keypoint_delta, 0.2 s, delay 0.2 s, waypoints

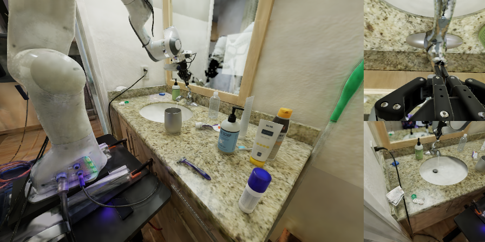R 40 160 946, 33 91 26, -62 0 79, 6. Camera 327, 1 44 90, 100 -2 0

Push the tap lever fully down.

R478524486502500501502500501
